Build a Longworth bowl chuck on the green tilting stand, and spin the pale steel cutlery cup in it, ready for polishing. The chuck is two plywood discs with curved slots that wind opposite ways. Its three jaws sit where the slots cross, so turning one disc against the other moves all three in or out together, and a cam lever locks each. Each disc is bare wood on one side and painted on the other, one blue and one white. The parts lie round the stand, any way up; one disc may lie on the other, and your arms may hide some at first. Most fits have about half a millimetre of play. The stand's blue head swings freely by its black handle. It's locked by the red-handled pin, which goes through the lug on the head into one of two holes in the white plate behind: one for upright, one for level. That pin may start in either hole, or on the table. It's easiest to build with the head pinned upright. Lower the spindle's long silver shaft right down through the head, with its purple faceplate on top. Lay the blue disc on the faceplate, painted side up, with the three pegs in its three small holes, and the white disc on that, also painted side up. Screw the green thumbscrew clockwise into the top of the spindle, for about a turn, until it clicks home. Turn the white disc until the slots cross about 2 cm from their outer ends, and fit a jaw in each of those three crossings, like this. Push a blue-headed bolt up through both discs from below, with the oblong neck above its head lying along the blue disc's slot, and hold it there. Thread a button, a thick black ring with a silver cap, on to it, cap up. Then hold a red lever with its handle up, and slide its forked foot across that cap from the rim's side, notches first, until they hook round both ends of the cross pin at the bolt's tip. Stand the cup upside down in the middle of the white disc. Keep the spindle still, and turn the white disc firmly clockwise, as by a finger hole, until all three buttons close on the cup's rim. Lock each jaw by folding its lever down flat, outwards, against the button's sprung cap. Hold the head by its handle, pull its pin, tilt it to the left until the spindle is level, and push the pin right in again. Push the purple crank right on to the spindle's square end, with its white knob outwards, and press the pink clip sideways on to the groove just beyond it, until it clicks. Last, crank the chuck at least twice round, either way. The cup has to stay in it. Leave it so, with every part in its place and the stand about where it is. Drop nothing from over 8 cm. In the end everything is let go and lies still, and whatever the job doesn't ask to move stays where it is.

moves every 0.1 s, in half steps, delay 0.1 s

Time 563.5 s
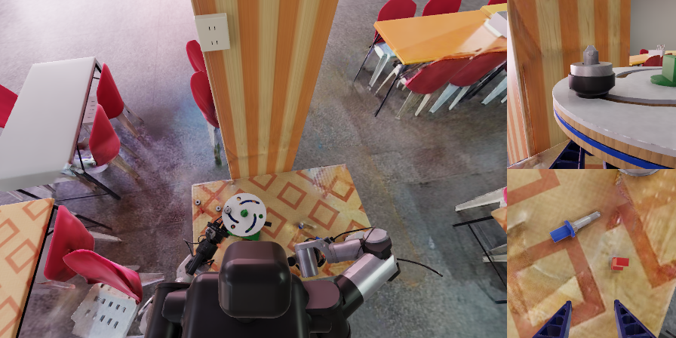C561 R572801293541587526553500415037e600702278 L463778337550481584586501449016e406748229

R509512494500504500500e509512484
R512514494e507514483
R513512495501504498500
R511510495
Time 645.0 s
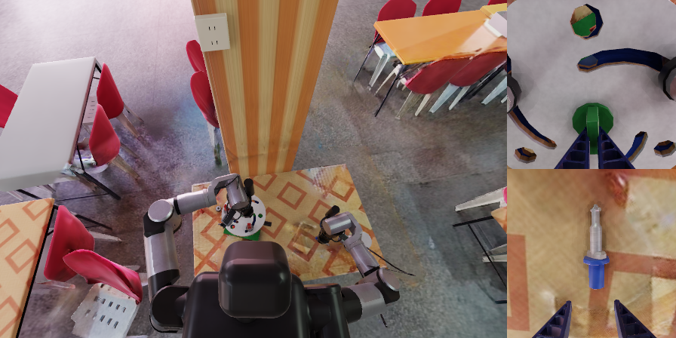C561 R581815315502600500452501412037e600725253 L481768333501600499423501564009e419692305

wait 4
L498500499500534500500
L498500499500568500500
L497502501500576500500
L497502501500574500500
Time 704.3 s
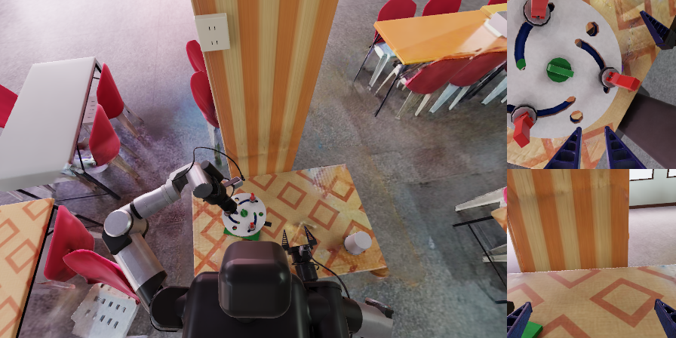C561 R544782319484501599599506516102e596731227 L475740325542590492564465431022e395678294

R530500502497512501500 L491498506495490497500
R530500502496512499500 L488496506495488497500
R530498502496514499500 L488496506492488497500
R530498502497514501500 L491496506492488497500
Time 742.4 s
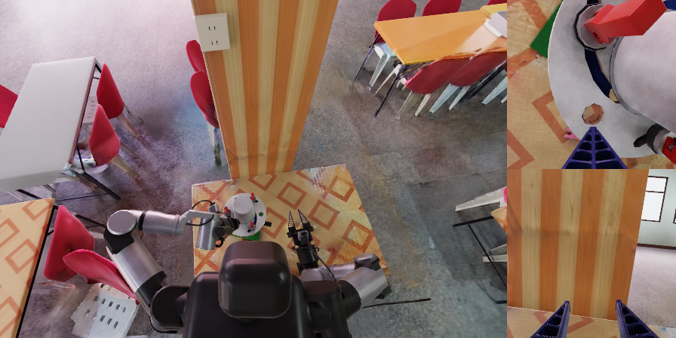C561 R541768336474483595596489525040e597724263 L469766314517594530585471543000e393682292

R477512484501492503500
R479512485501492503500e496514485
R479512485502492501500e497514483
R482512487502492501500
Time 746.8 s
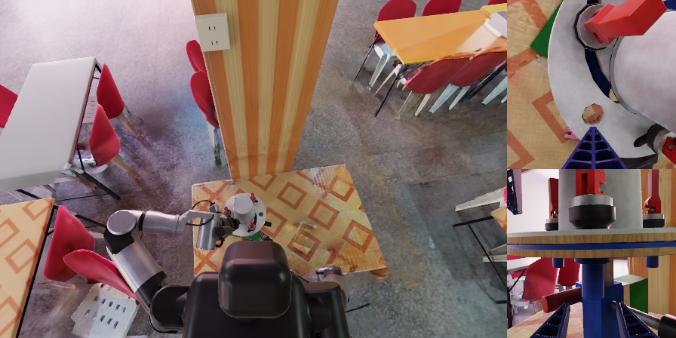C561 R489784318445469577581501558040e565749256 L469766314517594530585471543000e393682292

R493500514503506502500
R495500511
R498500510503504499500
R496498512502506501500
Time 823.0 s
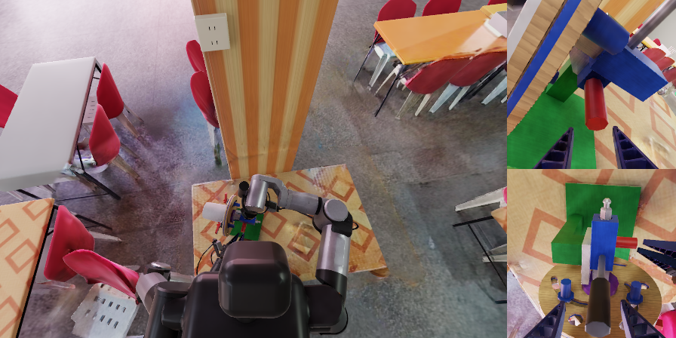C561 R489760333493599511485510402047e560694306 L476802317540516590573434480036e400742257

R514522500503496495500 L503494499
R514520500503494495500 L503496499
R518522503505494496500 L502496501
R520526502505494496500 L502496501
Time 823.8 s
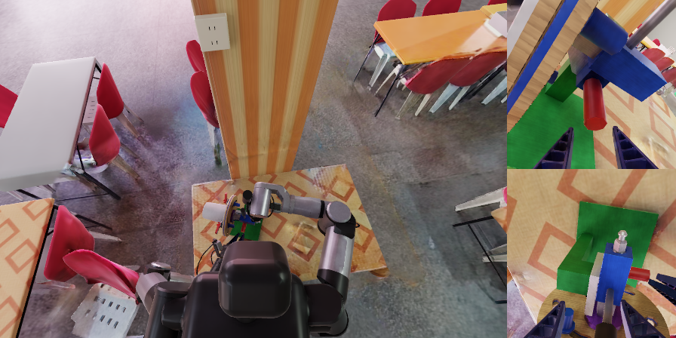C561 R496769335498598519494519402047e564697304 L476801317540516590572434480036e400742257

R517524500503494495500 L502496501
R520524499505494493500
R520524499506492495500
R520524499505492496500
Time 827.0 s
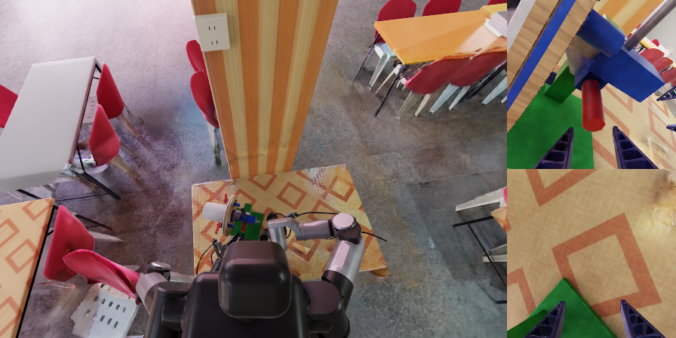C561 R522801331511587548552536423047e577710295 L477801317540515590572434479036e400742257

R515520486502488494500
R516520487504486491500
R518524481504486491500
R517524483504484491500
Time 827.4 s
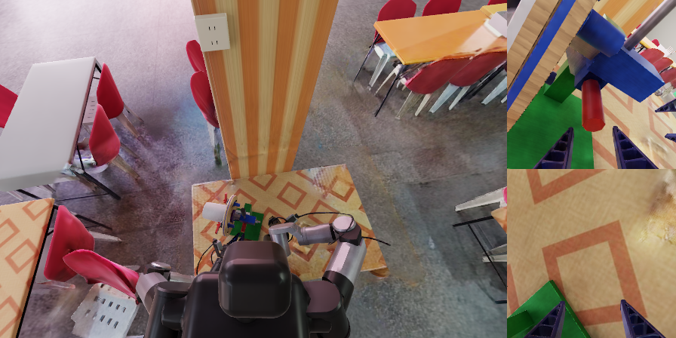C561 R525805328511585552561535429047e579712293 L477801317540515590572434479036e400742257

R512518486500490493500
R509516487501490496500
R510518485503484492500
R516524477502482490500
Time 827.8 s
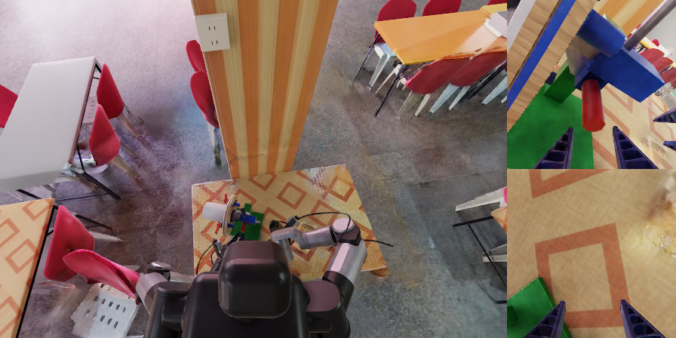C561 R527808326510583554570533436047e579714292 L477801317540515590572434479036e400742257

R514520480503484492500
R510520478501484491500e512522479
R510522478502484490500e512526476
R512522476503484492500
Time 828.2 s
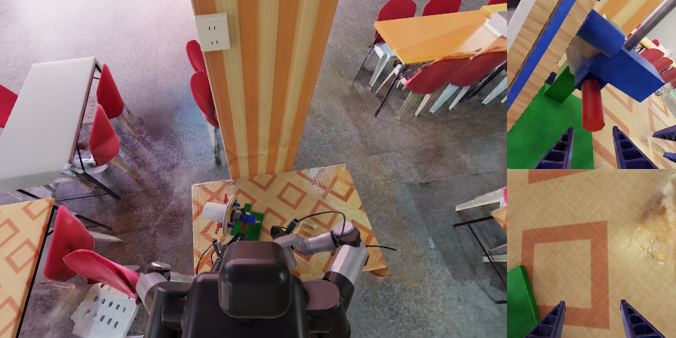C561 R529812322508581558579530447047e581716289 L477801317540515590572434479036e400742257

R511518481502484494500
R510518478501484491500
R507516476502482490500e514524473
R506518470501482491500e518528464
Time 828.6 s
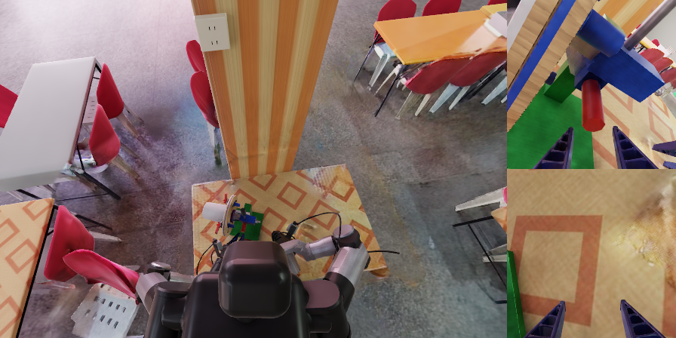C561 R530815318505580560587526459047e582719286 L477801317540515590572434479036e400742257

R508516478502488494500
R505514482502486494500
R504514473503482492500
R504516469503480492500e517522465
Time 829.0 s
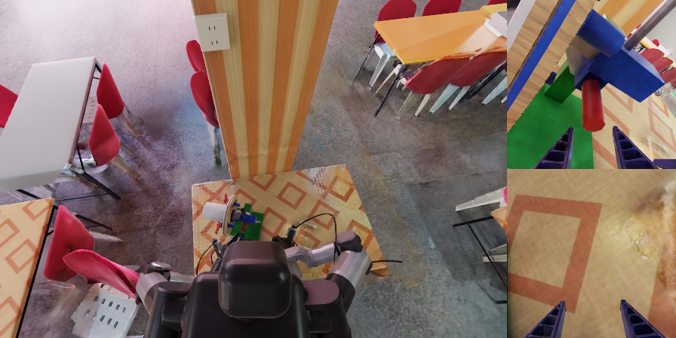C561 R531818314501578563592523470047e585723281 L477801317540515590572434479036e400742257

R503514475500484493500e520522460
R504512476502488494500
R499510477503482495500
R503514468501480491500
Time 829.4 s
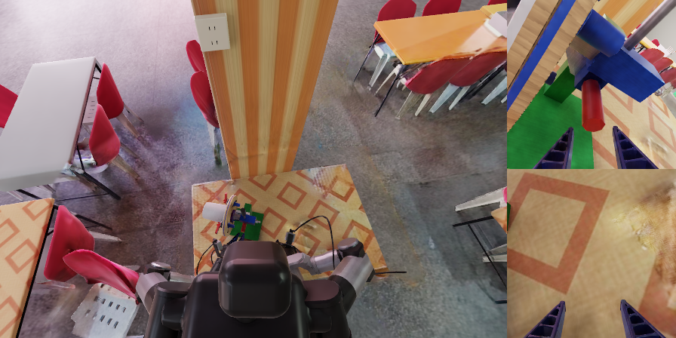C561 R530820309496577564597520483047e587726275 L477801317540515590572434479036e400742257

R503510475502484494500e514514466
R500510476502486494500e518518456
R501510474502486494500
R496508471502482494500
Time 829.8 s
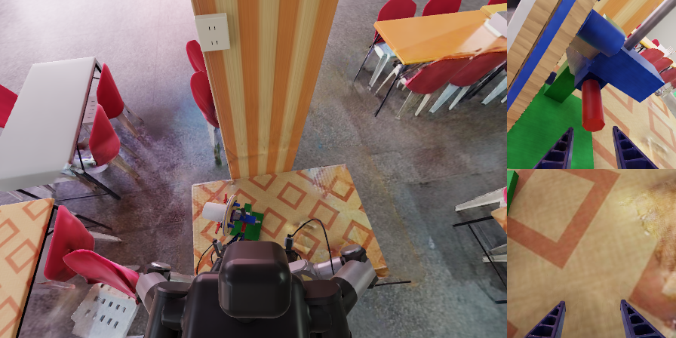C561 R530821304492575565599515495047e589728270 L477801317540515590572434479036e400742257

R498508472502482494500
R498508472502484494500e515510461
R495506472503482495500e517512454
R497506469502484497500
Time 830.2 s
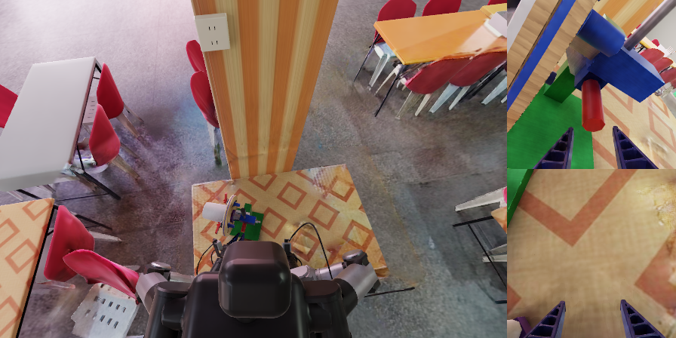C561 R528822298485574565599512509047e591730266 L477801317540515590572434479036e400742257

R498504474502484494500
R495504472502484494500
R492500470503482495500e513506463
R491502467503482495500e516506455
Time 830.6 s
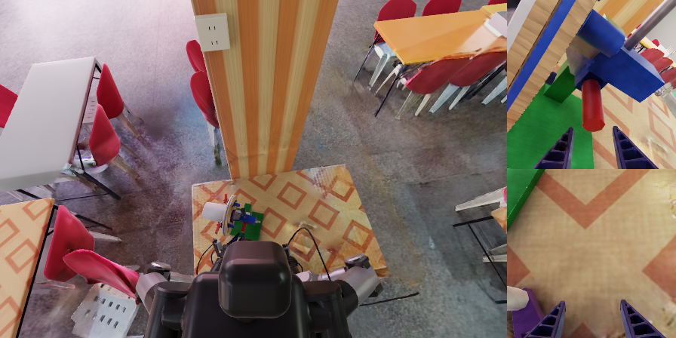C561 R526822293479573565597507523047e592730262 L477801317540515590572434479036e400742257

R496502471502486497500
R497500483501490498500
R497502483499490497500
R492498480502488497500e508502471
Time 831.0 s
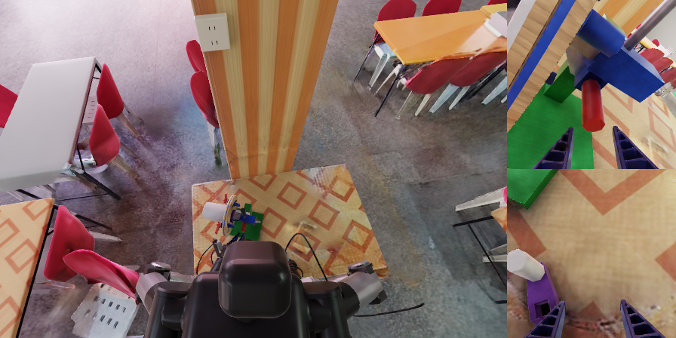C561 R525822289475573564595506531047e594731257 L477801317540515590572434479036e400742257

R492498480502488497500e509502465
R496500481501492498500
R495498487503492499500
R496498485501490498500
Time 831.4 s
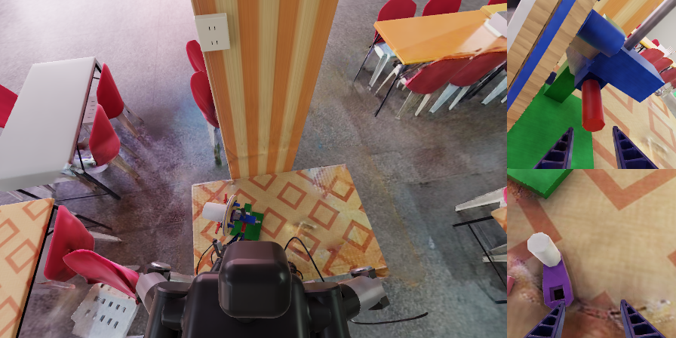C561 R523821286471571564592504538047e596731253 L477801317540515590572434479036e400742257

R499500484501490496500
R498500492e505500479
R497500493501496498500e505500475
R497498493502496501500
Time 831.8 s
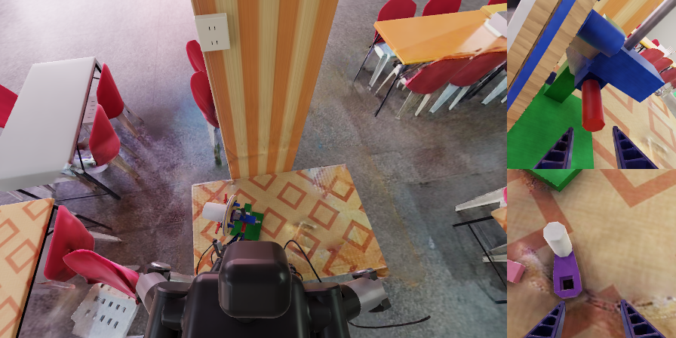C561 R522821283469572562590502543047e596731251 L477801317540515590572434479036e400742257

R497498493503494499500
R498498492501494498500
R500500490
R498500492501494498500
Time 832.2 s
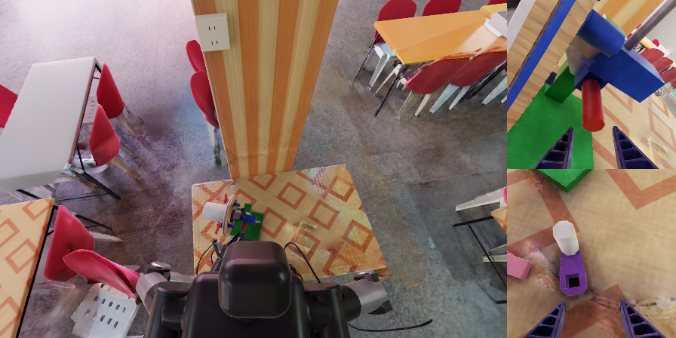C561 R521820282467571562589502546047e597730249 L477801317540515590572434479036e400742257

R496498492501494498500
R498500492501494498500e504498483
R497498493e505498482
R499500494501496498500
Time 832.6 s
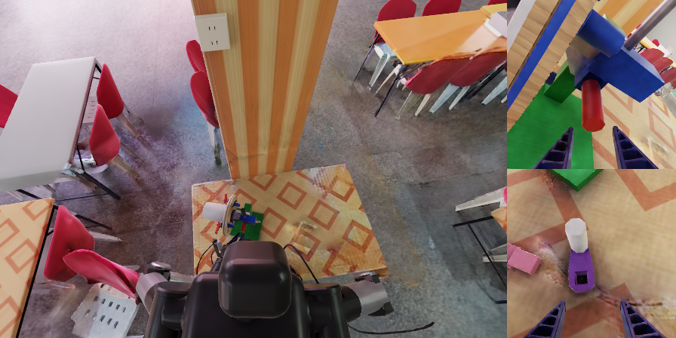C561 R520820280464570561587501550047e597730248 L477801317540515590572434479036e400742257

R498498496
R499498494501496498500
R498500492501494498500
R498500492500494500500
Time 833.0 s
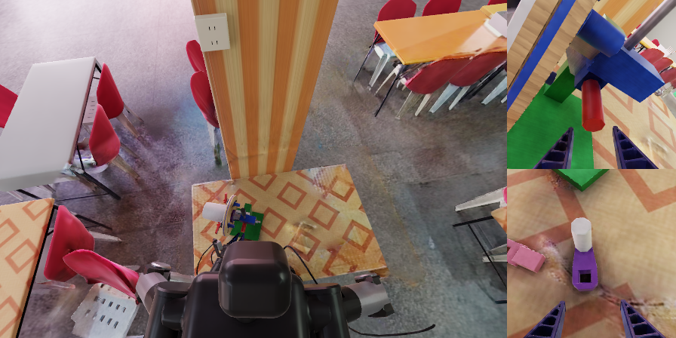C561 R520819280463570561585500552047e598730247 L477801317540515590572434479036e400742257

R499500494
Re502500490
Re501500488
hold
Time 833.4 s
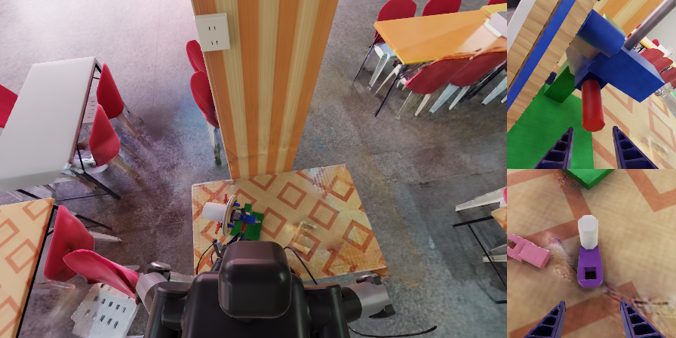C561 R519819279462570560585500553047e598730247 L477801317540515590572434479036e400742257

hold
hold
R495508507
R488516514
R486520517
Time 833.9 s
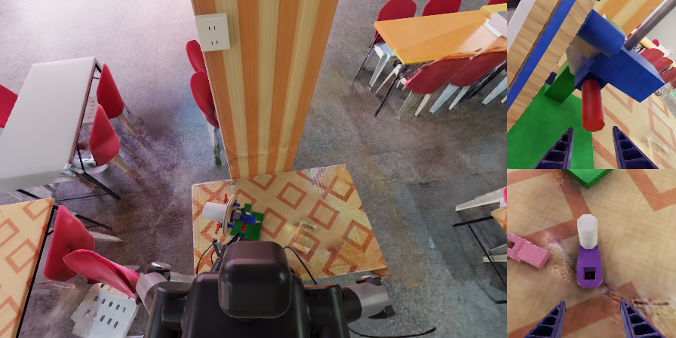C561 R518821280462570560584500553047e597731247 L477801317540515590572434479036e400742257

R489520516
R489520516
R489520519
R489520519
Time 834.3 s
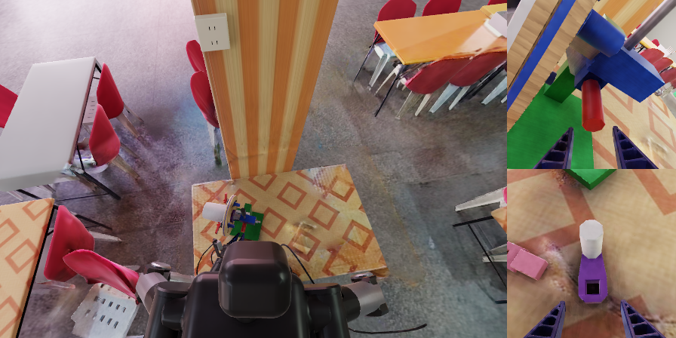C561 R516825283462570560584500554047e594734248 L477801317540515590572434479036e400742257

R490520518
R495512511
R498506506
R497506505
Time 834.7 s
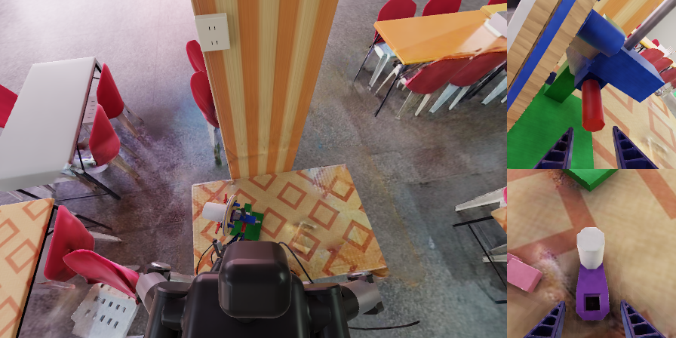C561 R514827285462570560584499554047e592735250 L477801317540515590572434479036e400742257

R497504505500498500460
R501502503500498500460
R502502501500500500467
R503502499500502500475
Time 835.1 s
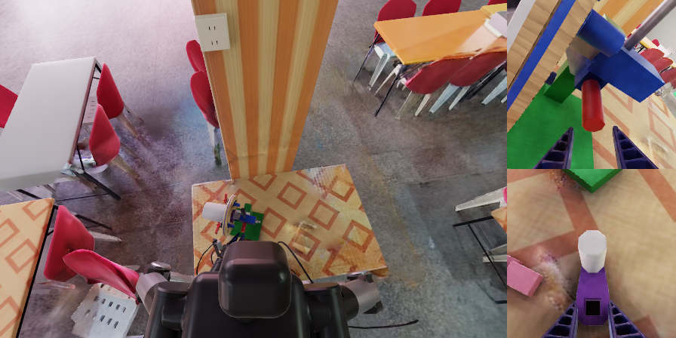C561 R514828286461570560584500555026e592735250 L477801317540515590572434479036e400742257

R503502499500500500475
R501502498500500500475
R501462498
R503422499
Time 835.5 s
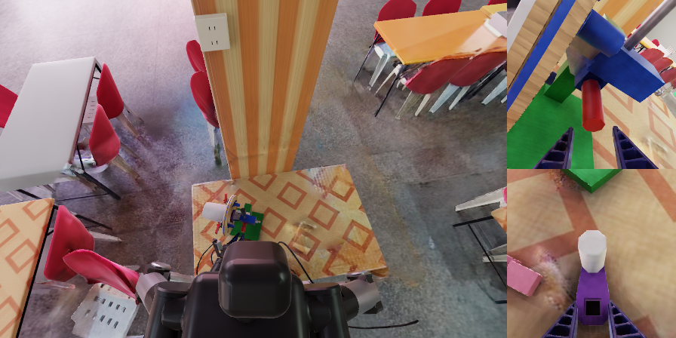C561 R514825286462570560584499554026e593734250 L477801317540515590572434479036e400742257

R497444501
R494484498
hold
hold
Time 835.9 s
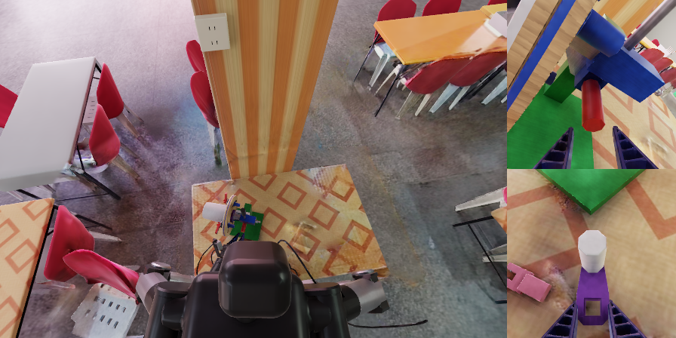C561 R514818286461569561584500554026e596731252 L477801317540515590572434479036e400742257

hold
R499494509490510508490
R497486522483522515490
R495478535482526519490
R496480531482524519490
R497480532482524519490
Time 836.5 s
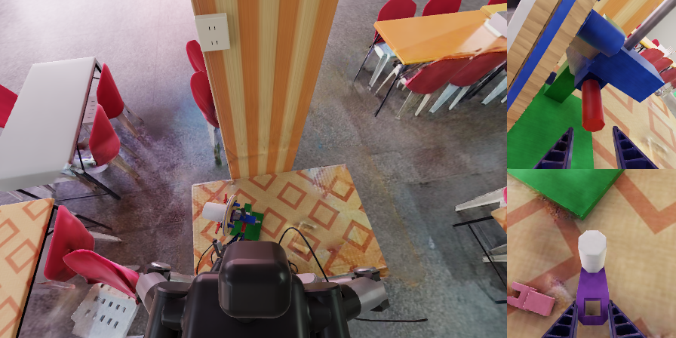C561 R514815290463574556591517538026e597729254 L477801317540515590572434479036e400742257

R496480531484524520490
R496480534484524520490
R496482531484524520490
R496478534485526521490
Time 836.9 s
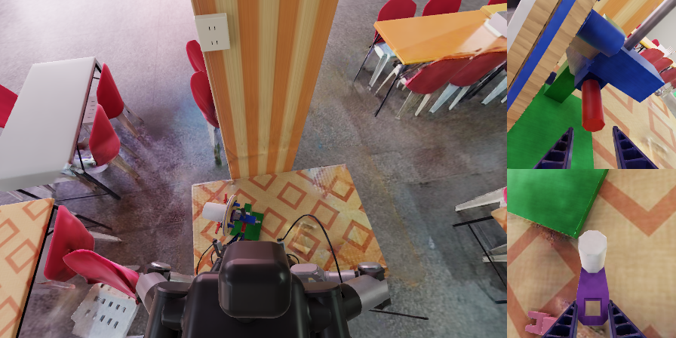C561 R513812296461575553592535517026e599726257 L477801317540515590572434479036e400742257

R497480529484526520490
R497482529484524520490
R496480531485524521490
R498482530485524521490e507494493
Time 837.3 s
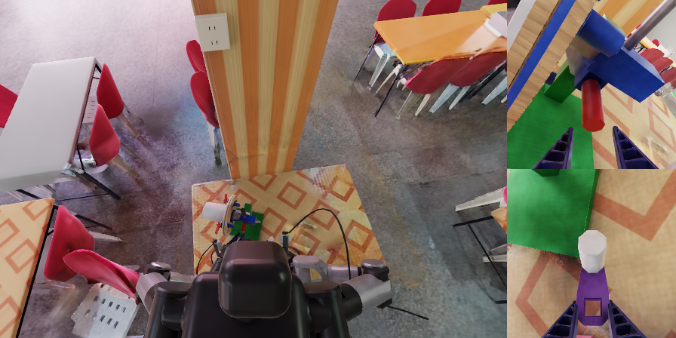C561 R512808301459576550586550495026e600723258 L477801317540515590572434479036e400742257

R498482530485524521490e507496490
R501484530485526521490
R500484529485526521490
R501486527485526521490
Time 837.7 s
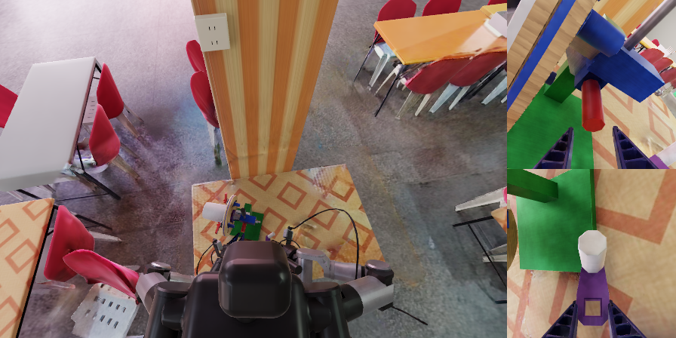C561 R511805306456575549574561473026e601722257 L477801317540515590572434479036e400742257

R500484529487526523490
R501484527487524523490
R499484526486524524490
R501486527486524524490
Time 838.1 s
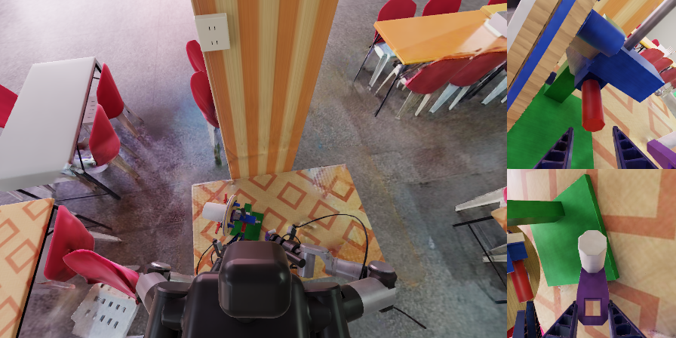C561 R510802312452572549556569454026e602721255 L477801317540515590572434479036e400742257

R501486527487524523490
R501486527487524523490
R498484528487524525490
R498484528487524525490
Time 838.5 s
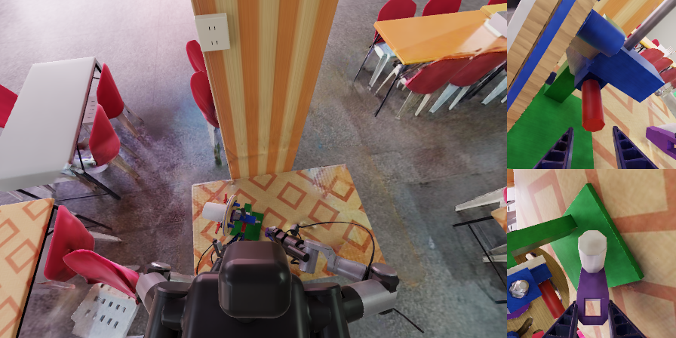C561 R510799317448568551534571439026e602722253 L477801317540515590572434479036e400742257

R499484526487524525490
R499484526489524526490e494516477
R499486526489524526490
R500486524489522526490
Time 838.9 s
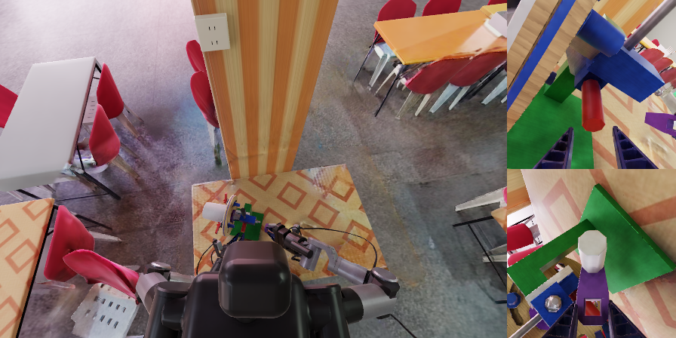C561 R509795322444563554508569429026e601724250 L477801317540515590572434479036e400742257

R500486524490520525490
R497492518494514515490
R496496509497506508490
R494498505499504504490
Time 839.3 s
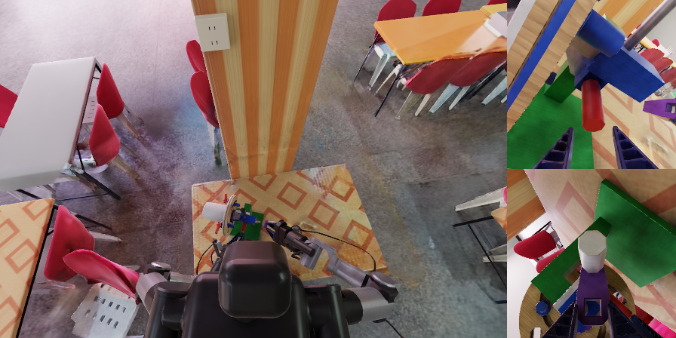C561 R508793325442558557493566425026e600727248 L477801317540515590572434479036e400742257

R495498507498504503490
R494498505
R495496507499502504490
R494498505499504504490
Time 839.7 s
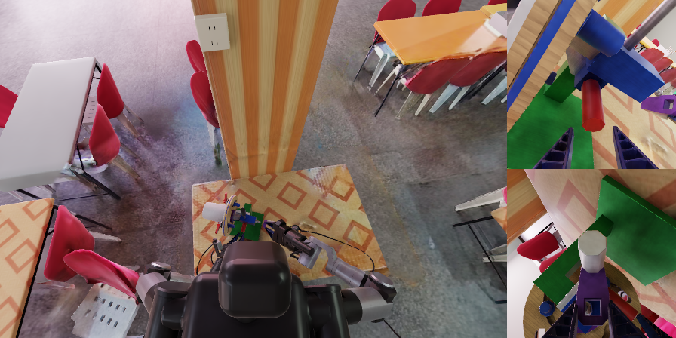C561 R507793326442558557490565425026e599728247 L477801317540515590572434479036e400742257

R497498505498504503490
R497498505499504504490
R495496507
R494498505498502503490
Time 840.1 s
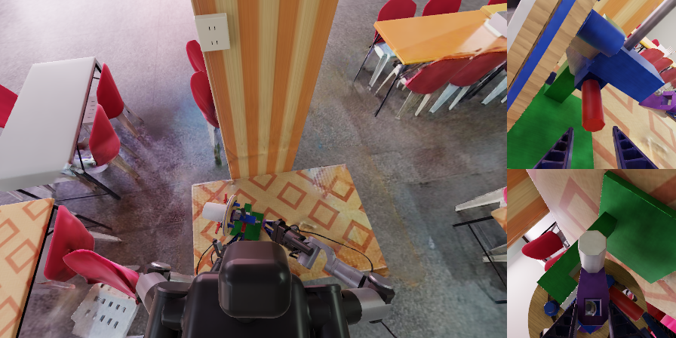C561 R506793327442557558487564425026e598730247 L477801317540515590572434479036e400742257

R495498507498504503490
R497498505
hold
hold
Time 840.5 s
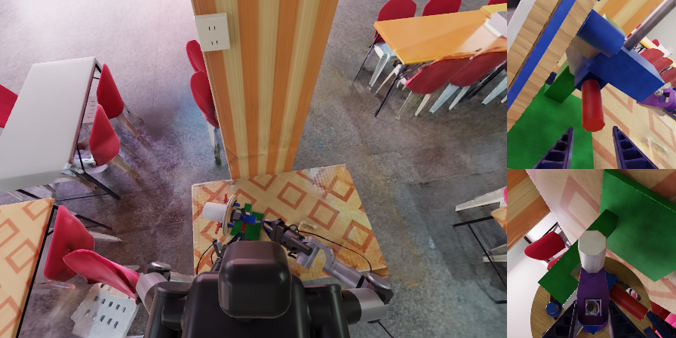C561 R505793327442556559485563424026e597731247 L477801317540515590572434479036e400742257

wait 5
R497498501
R493498503
R493498503498502499490
R493498503
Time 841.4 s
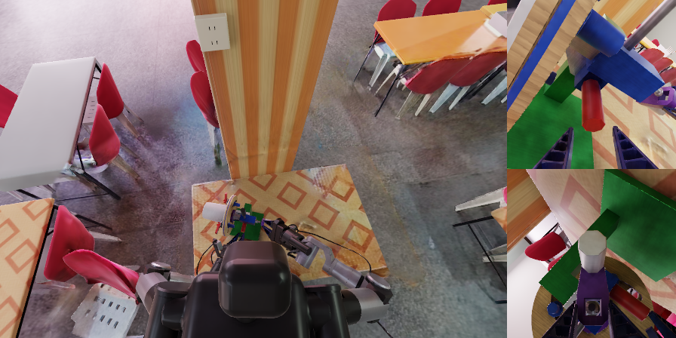C561 R504792328443557559485563424026e597731247 L477801317540515590572434479036e400742257

R494496501
R496498502
R495500504
R493500503
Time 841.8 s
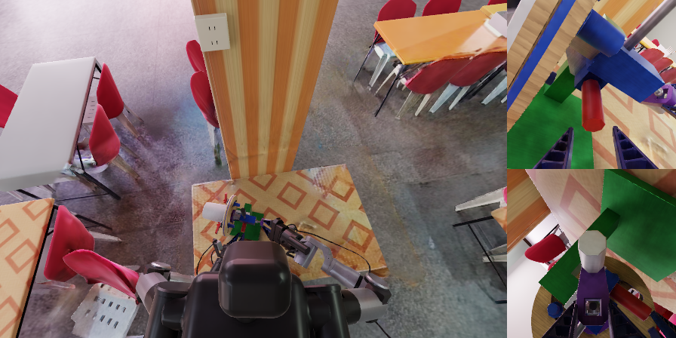C561 R503792328443557559484563424026e596732247 L477801317540515590572434479036e400742257

R493500503
R492500502
R492500502
R491498503
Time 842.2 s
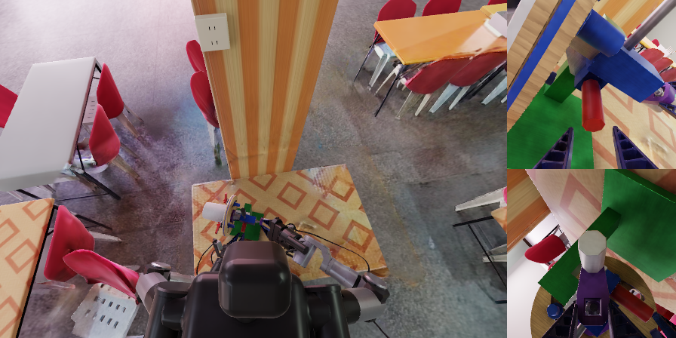C561 R502792329443558559484563424026e595733247 L477801317540515590572434479036e400742257

R489498502
R489498502
R491498503
R491498503
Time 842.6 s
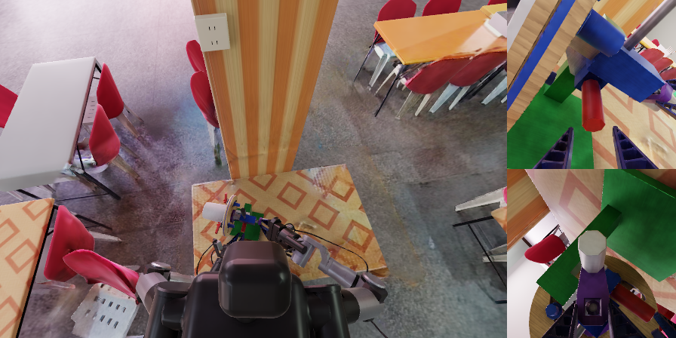C561 R500792329443557559484563424026e594734248 L477801317540515590572434479036e400742257

R492498502
R492498502
R491498503
R491498503
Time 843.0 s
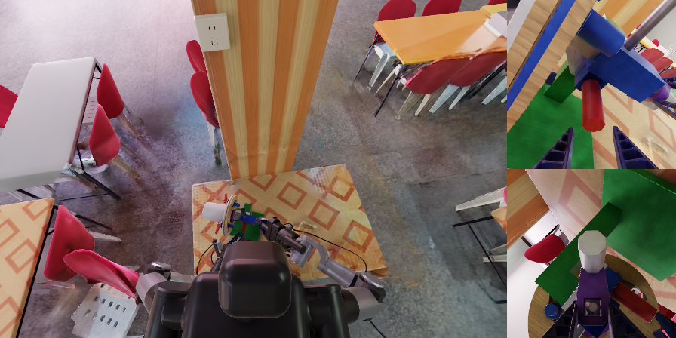C561 R499793329443558559484563424025e593735248 L477801317540515590572434479036e400742257

R491498503
R489498502
R489498502
R492498502
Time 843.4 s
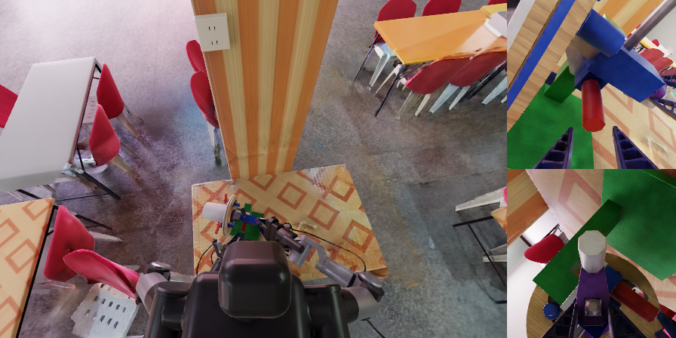C561 R498793330443558559484563424025e592736249 L477801317540515590572434479036e400742257

R492498502
R493498503
R496498502
R497498501
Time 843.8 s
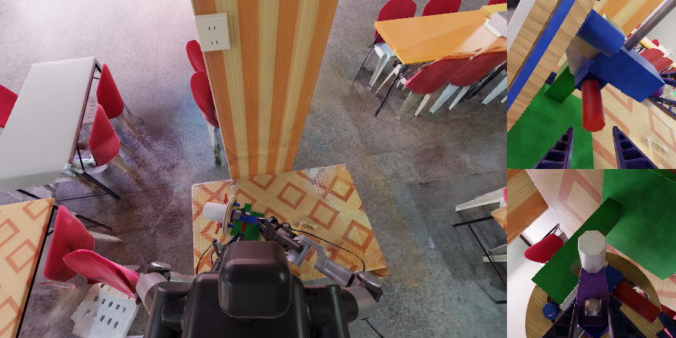C561 R497793330443557559484563424025e591736249 L477801317540515590572434479036e400742257

R500500500
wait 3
L491498492
L481496485500496500500
L478498480
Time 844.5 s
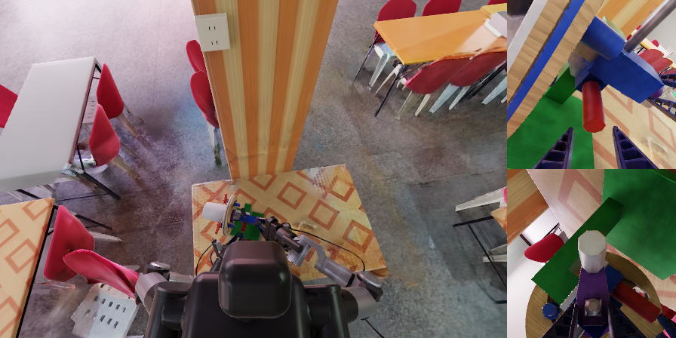C561 R497793330443557559484563424025e591736249 L474800316539515591573434480036e399742256

L479496478
R498500499 L478496480498496499500
L479496481
L482496480
